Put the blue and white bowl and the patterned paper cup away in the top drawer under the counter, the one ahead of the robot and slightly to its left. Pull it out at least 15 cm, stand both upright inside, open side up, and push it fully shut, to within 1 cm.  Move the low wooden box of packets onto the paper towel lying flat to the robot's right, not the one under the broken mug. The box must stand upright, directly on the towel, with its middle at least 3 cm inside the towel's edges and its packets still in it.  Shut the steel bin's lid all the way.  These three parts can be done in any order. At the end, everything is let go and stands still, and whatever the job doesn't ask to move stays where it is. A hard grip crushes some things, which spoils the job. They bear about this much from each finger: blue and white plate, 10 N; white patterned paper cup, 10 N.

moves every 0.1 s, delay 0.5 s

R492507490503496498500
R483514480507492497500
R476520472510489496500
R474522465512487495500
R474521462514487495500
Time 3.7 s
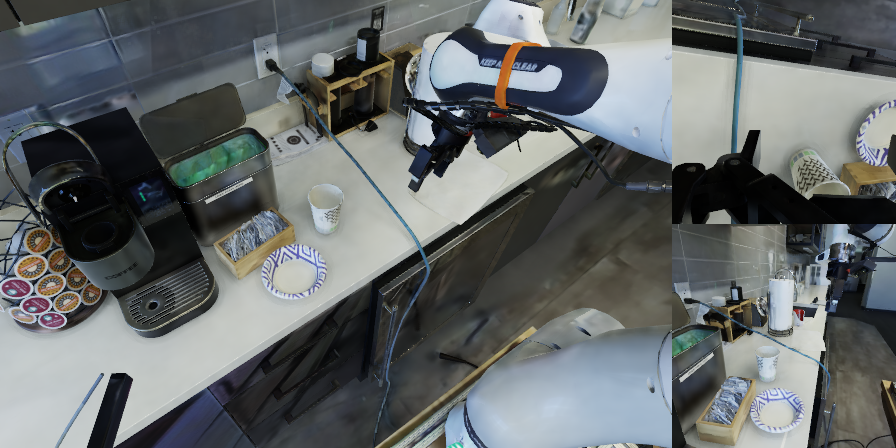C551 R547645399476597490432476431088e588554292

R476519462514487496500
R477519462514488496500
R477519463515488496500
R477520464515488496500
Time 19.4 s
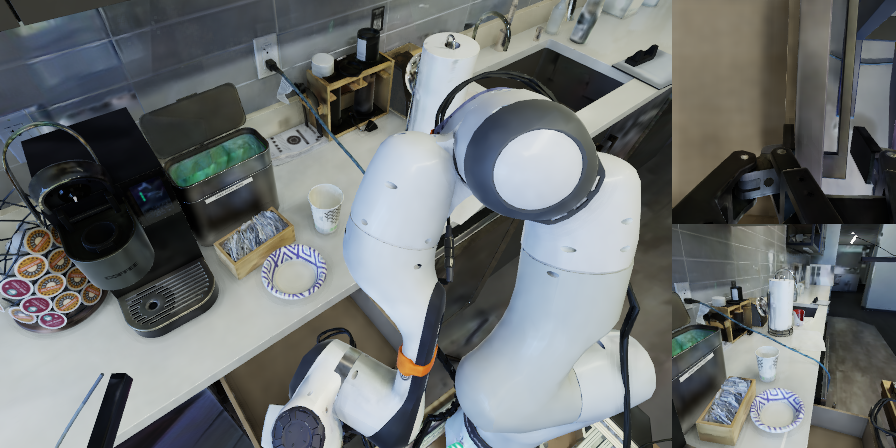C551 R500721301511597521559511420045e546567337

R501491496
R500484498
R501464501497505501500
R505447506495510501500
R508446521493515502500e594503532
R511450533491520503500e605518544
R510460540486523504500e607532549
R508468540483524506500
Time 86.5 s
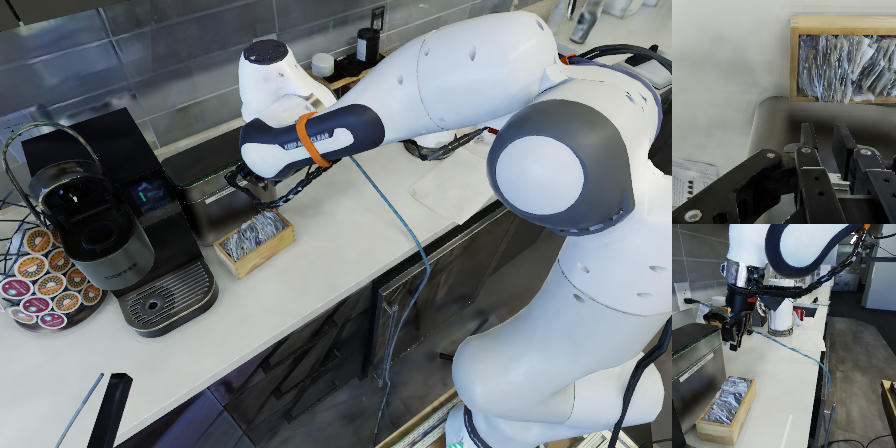C551 R465662414487598515426501433019e559560332

R490512512502499500500
R490510514503500501500
R490507516503500501500
R489505517504501502500
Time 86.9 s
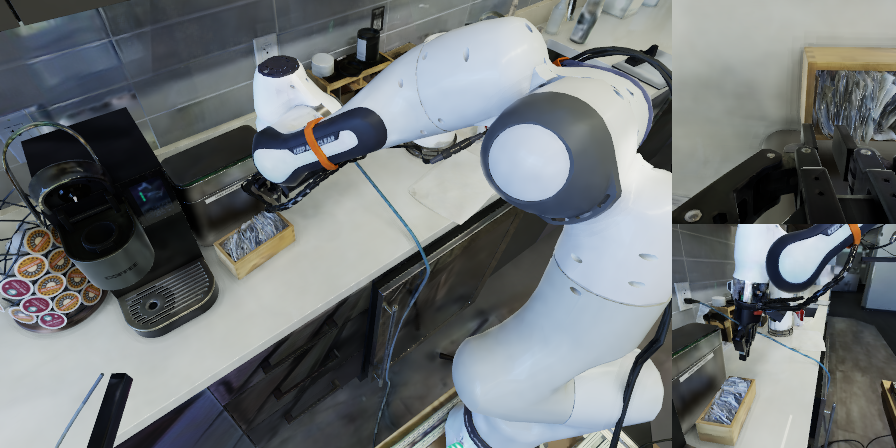C551 R470671414490599509426499433019e560562336

R488504518504501502500
R488504518504501502500
R487503518504501502500
R487501518505502502500
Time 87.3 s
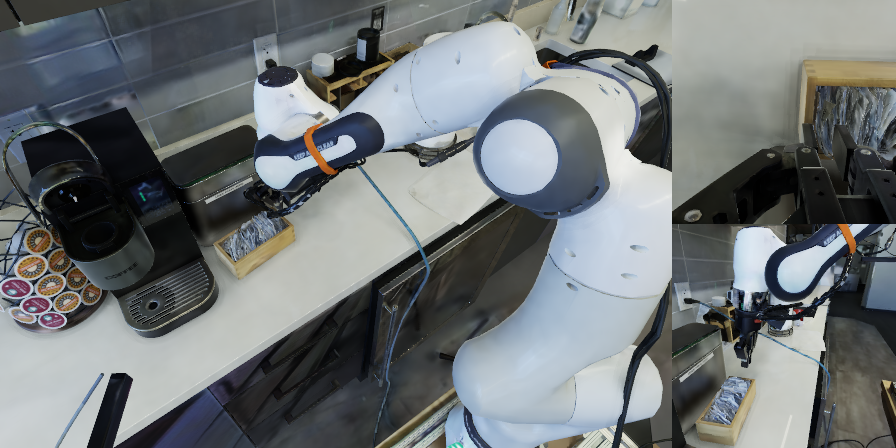C551 R470676413492599507427499431019e559564338

R487498518505502503500
R487496517505502503500
R487495517505502503500
R488494517505502503500
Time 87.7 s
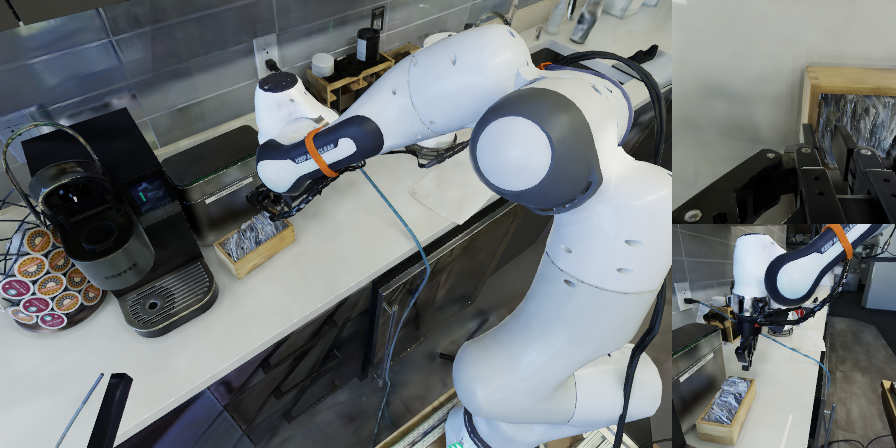C551 R471679413493600506428499431019e559565340

R488494517505502503500
R490496514504502502500
R493498509
R496500504
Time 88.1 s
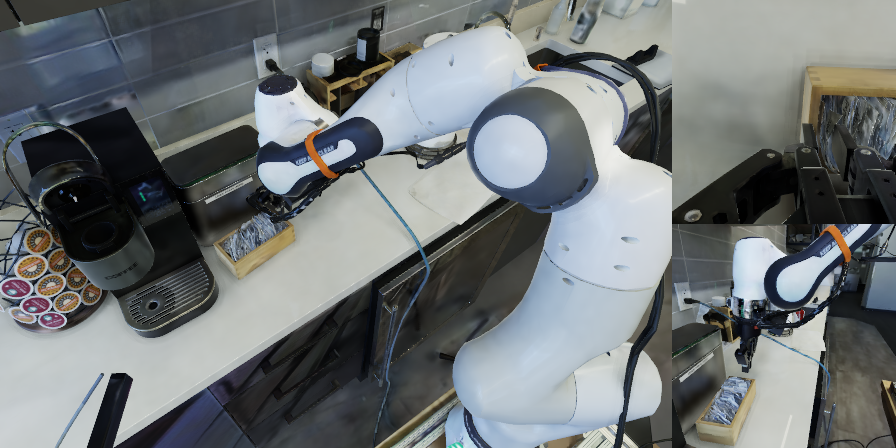C551 R470680414492600506428499430019e558565341

R498500501
hold
hold
hold
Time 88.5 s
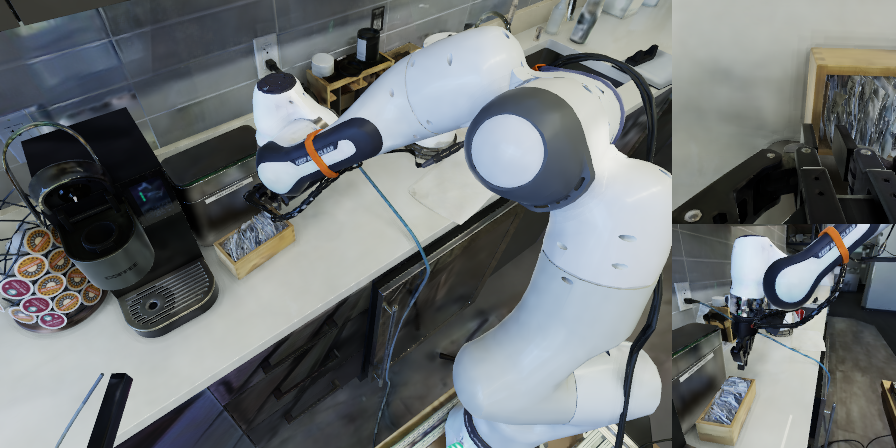C551 R468679417491599510427500432019e558566342

hold
R502511499
R502521499
R502528499
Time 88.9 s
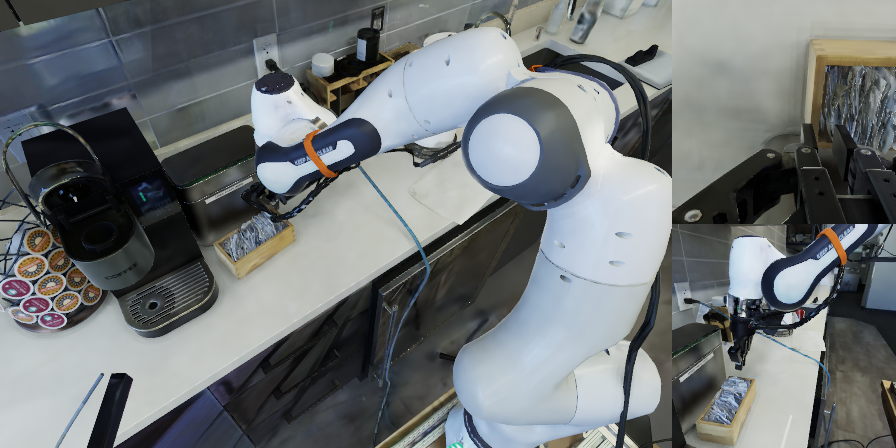C551 R467679418490599511427500432019e558567343

R501526497
R501523497
R501519497
R502516497
R502514497
R502511497
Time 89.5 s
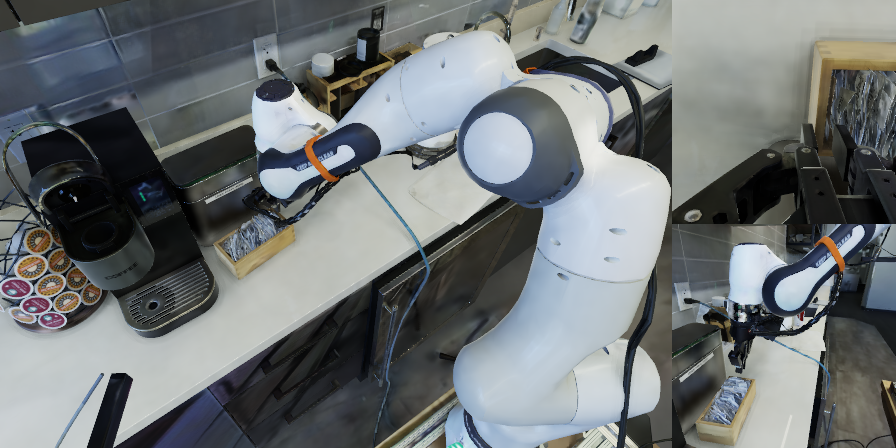C551 R467683419491599511427501432019e557568345

R502510497
R503511496
R503512496
R503511496
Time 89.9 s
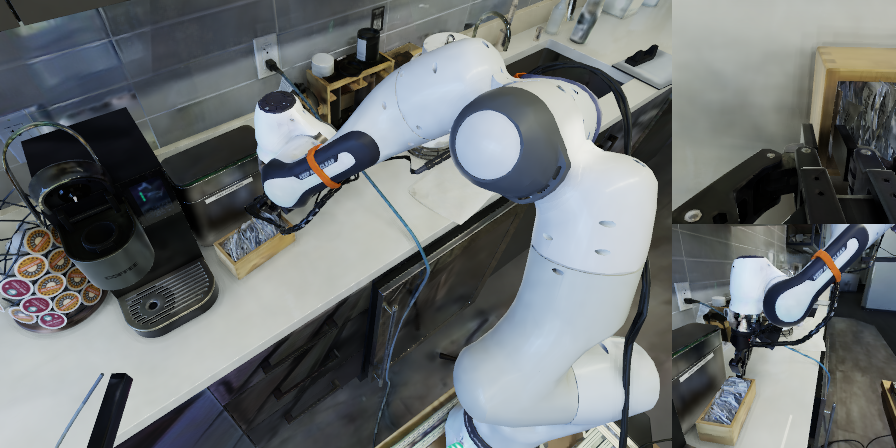C551 R467690419490599511427500432019e556570348

R503509496
R503507496
R503506496499500500481
R503505496499500500481
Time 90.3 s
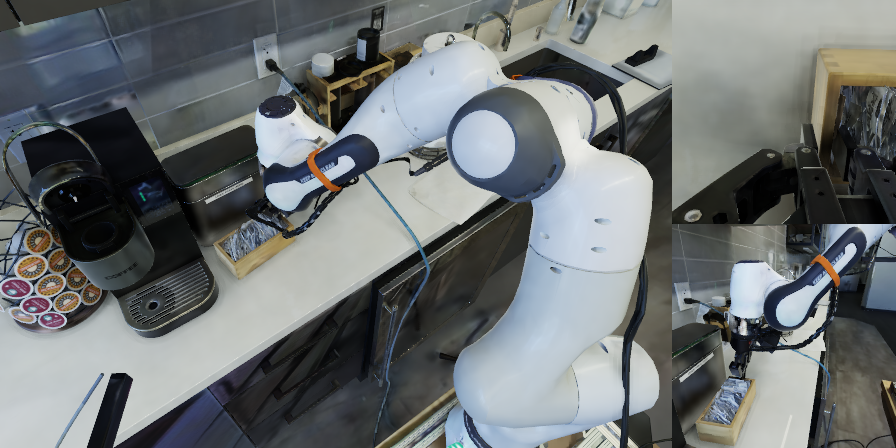C551 R467691419490599511427501432019e556571349

R503504496499500500485
R503504497499500500491
R503504497499500500491
R503504497499500500491
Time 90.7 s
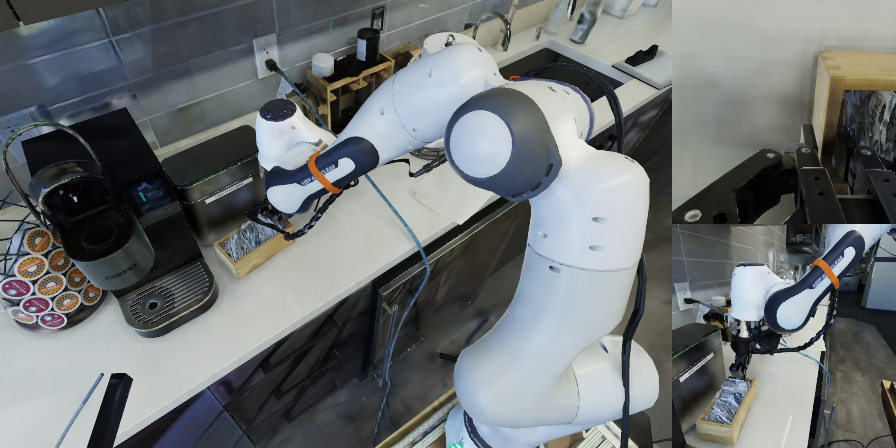C551 R467693419490599511427500432016e556572350

R503504497
R503504497
R503504497
R503504497
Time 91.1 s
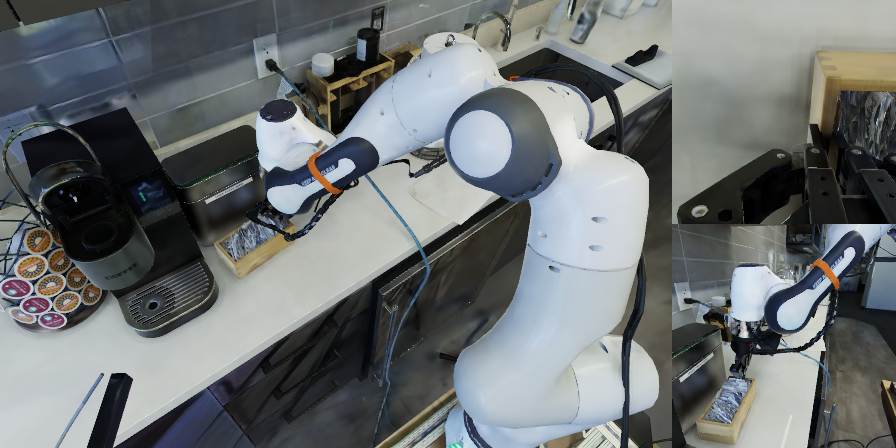C551 R467693419490599511427500432009e556571349

R503504497
R503504497
R503504497
R503504497
R503504497
R503504497
R503504497
R503504497
R503499497
R503494497
R505484495
R506475493
R508465491
R509457489
R510461489
R510470490
R509479490
R507485491
R506487492
R505488495
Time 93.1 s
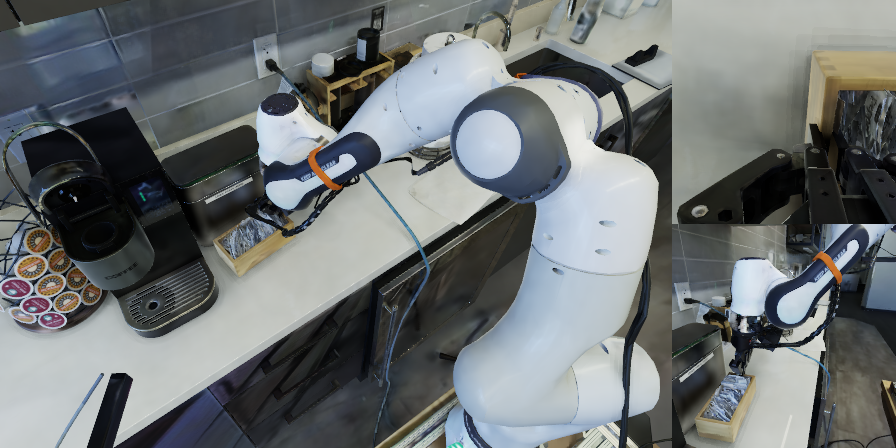C551 R467688418489599511426499433009e557570347

R504490497
R502494499
hold
hold
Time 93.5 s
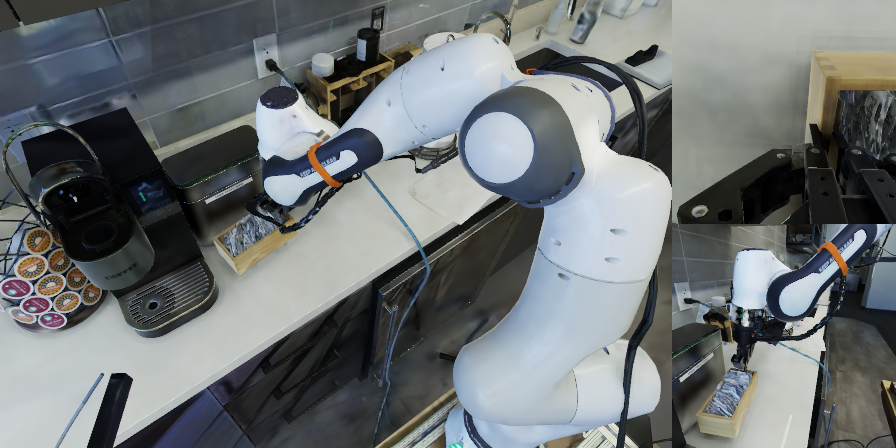C551 R468684416490599511426500432009e558567344

R499502501
R498502501
R498501501
R498501501
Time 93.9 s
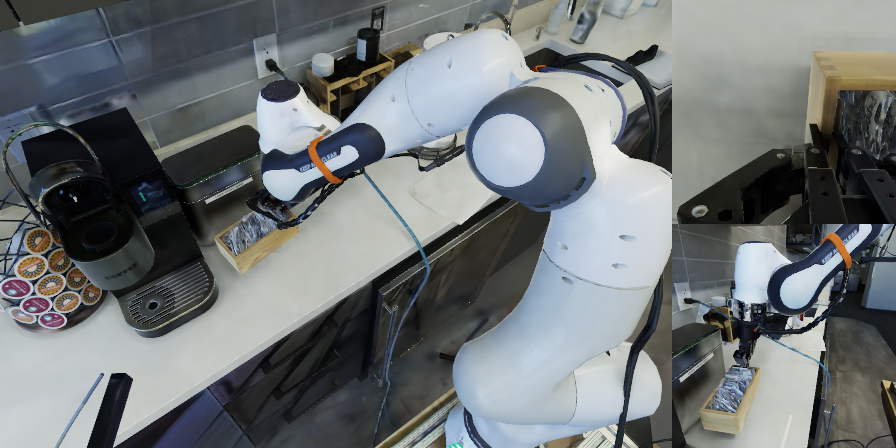C551 R470681416490599511427500432009e559566342

R498501501
R498501501
R498501501
R498501501
R498501501
R498501501
R498501501
R498501501
R498501502
R498501502
R498500502
R498500502
R498499502
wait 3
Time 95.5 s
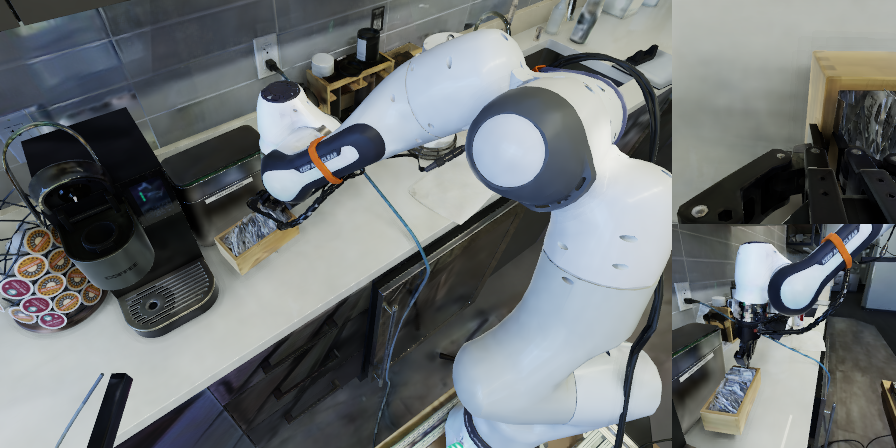C551 R470682415490599510427500432009e559566342

hold
hold
R511487498
R522474497
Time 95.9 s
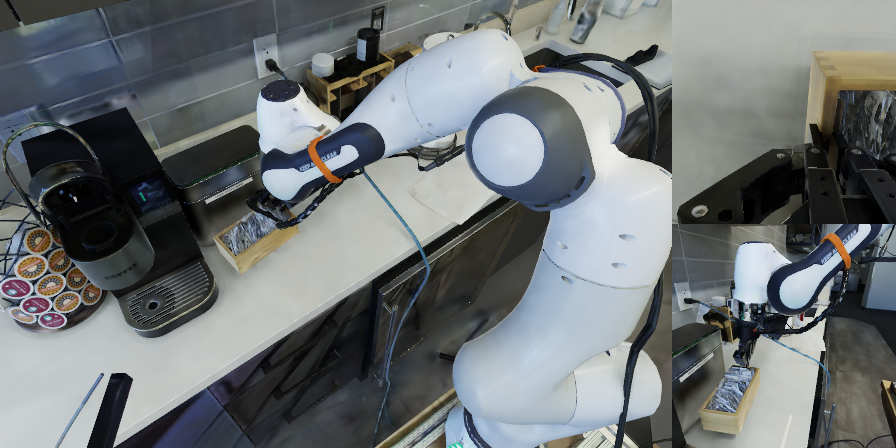C551 R469682416490599510427500432009e559566342

R539464498
R555458497501501498491
R566466496502502496491
R568477494502502495491
R567486493501501495491
R550493491501501495491
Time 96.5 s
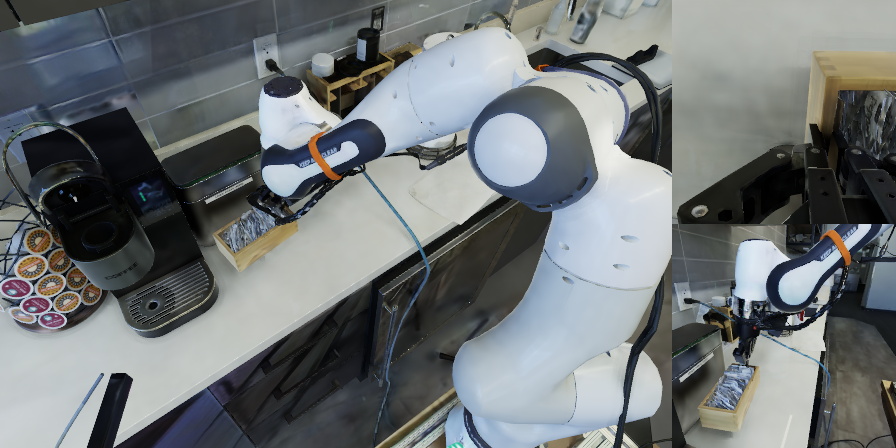C551 R470678417487599509427497432009e560564339

R549495493501501496491
R550495495501501496491
R556493498500502497491
R547494498501502497491
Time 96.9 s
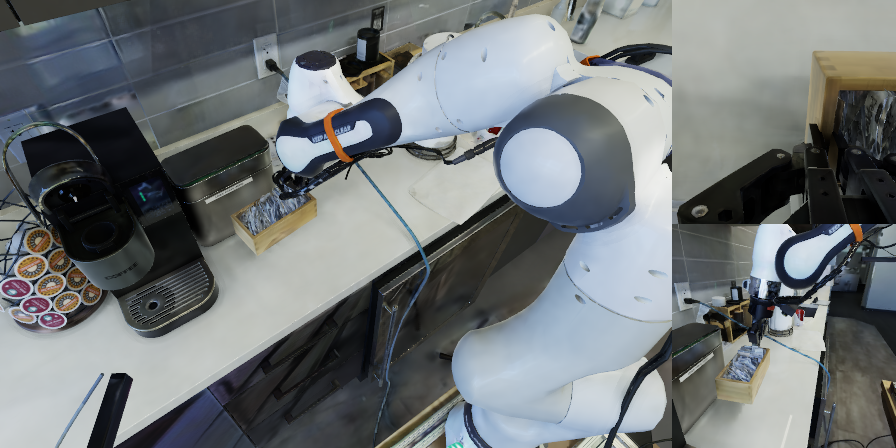C551 R486669420487599510425497434009e563559329

R549493499501501497491
R550494499501501497491
R555493501500501497491
R545494499500501497491
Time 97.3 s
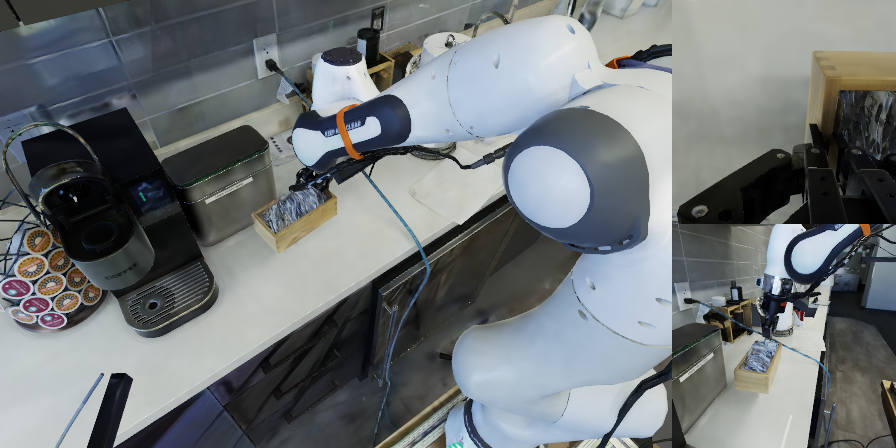C551 R495668420488599510425498434009e563556323

R546495501500501497491
R547496502
R552496503499501498491
R543496500
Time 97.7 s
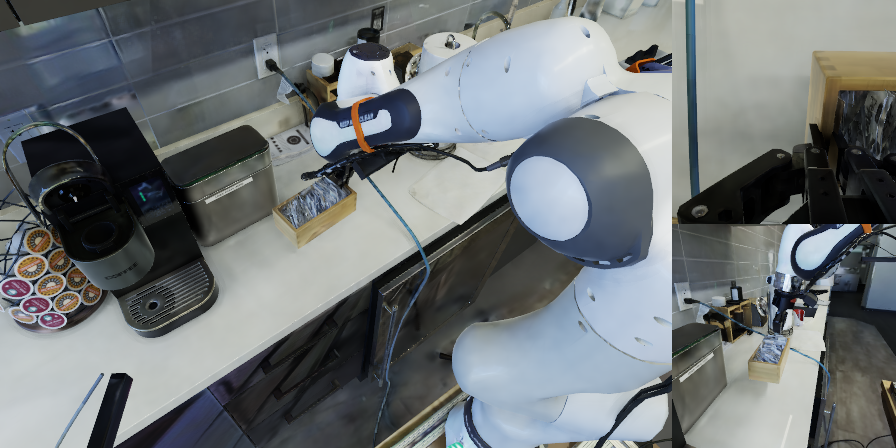C551 R507667422488599511424498435009e563555318

R543496502
R544497504499501498491
R548497506
R539497503
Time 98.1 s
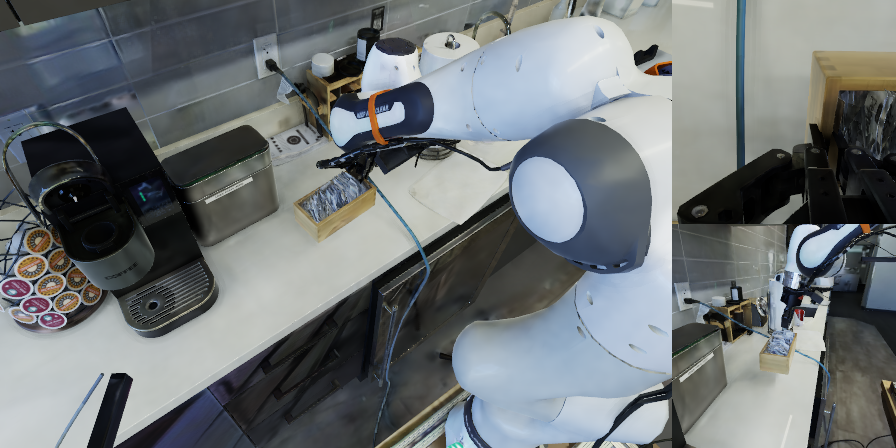C551 R518666426489599512423499436009e564554317

R540497505
R540497508
R544498512
R535498509
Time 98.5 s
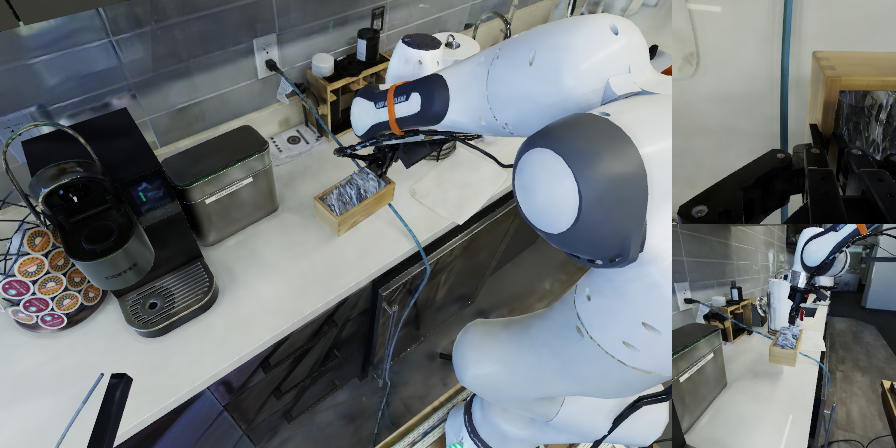C551 R530666430490599512423500437009e566554317

R536500512498500499491
R538501514
R544501516
R537501512
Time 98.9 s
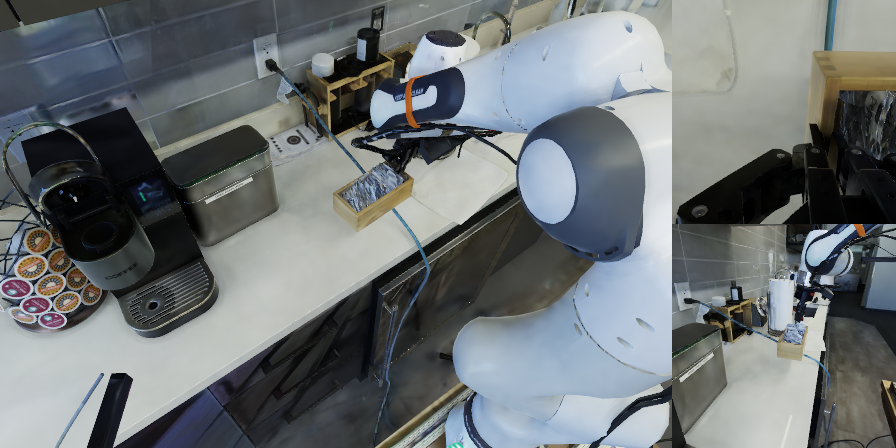C551 R542665434491599513422501437009e568554318

R539501514
R540501515497500499491
R545501517
R537501513
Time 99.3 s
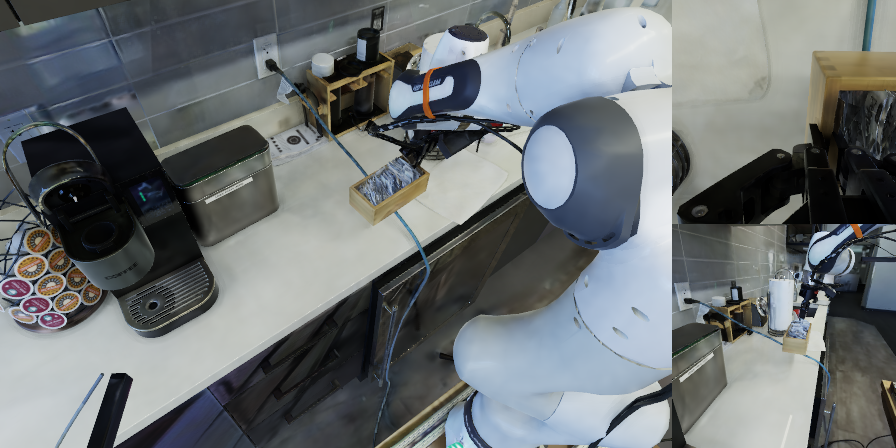C551 R551665438490599513421501438009e570555320

R538501513
R540502514498499498491
R544501516498499498491
R536501512498499499491
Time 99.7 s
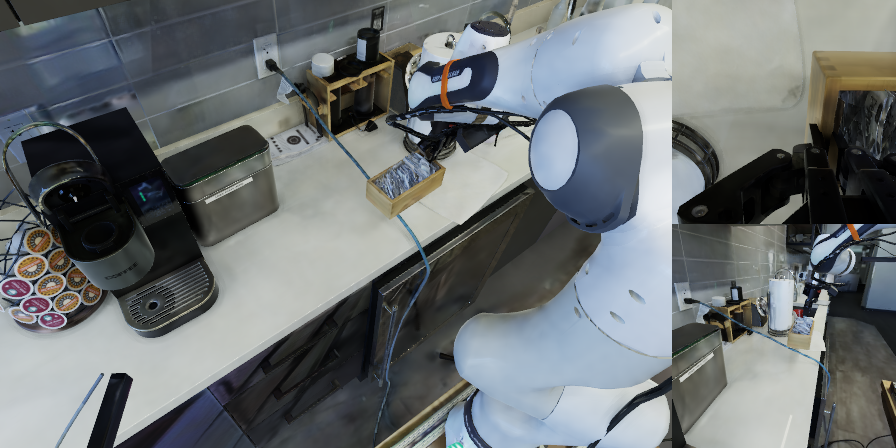C551 R563665443490599513421500439009e573556324

R538501513497499499491
R540501514497499499491e510509518
R545501517497499499491e511510520
R535501513497499499491
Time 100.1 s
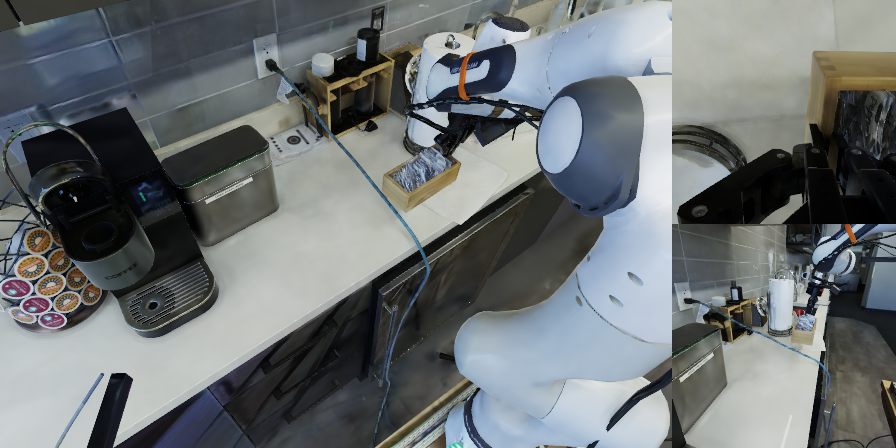C551 R573665448491599514420501440009e577558328

R533502514497499499491
R534502515497498499491
R539502517
R533502513
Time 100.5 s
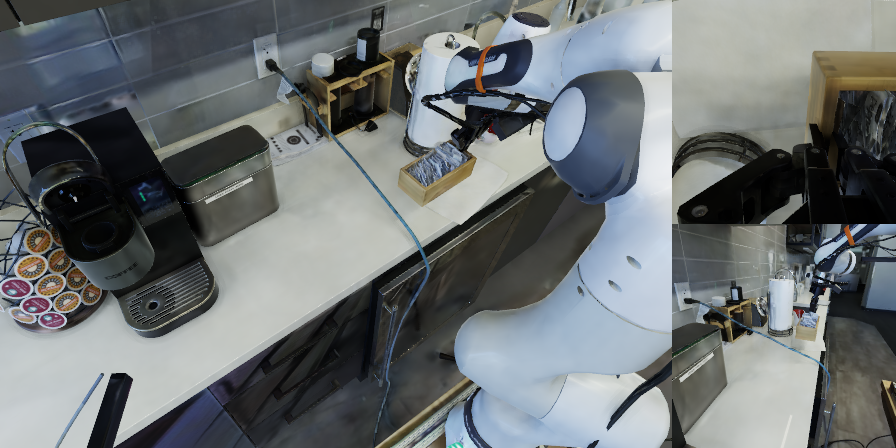C551 R583666452491599514420501440009e580559332

R534509513498499499491
R536516513
R537519512
R532530509497499499491
